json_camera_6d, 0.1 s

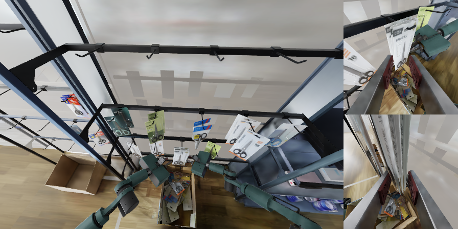R 110 306 816, -77 -5 64, 52 -63 58, 24. L -23 269 676, 63 -6 77, 68 53 -51, 23. Base. Camera 1383, 0 -68 -73
{"right": {"position": [0.110, 0.306, 0.816], "rotation": [-0.372, -0.773, -0.514, 0.517, -0.632, 0.577], "gripper": 0.024}, "left": {"position": [-0.023, 0.269, 0.676], "rotation": [0.380, -0.846, -0.375, 0.676, 0.531, -0.511], "gripper": 0.023}, "base": [0.000, 0.000, 0.000]}

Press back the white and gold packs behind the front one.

{"right": {"position": [0.110, 0.304, 0.817], "rotation": [-0.373, -0.772, -0.515, 0.516, -0.634, 0.577], "gripper": 0.015}, "left": {"position": [-0.022, 0.268, 0.678], "rotation": [0.378, -0.846, -0.377, 0.676, 0.530, -0.511], "gripper": 0.023}, "base": [0.000, 0.000, 0.000]}
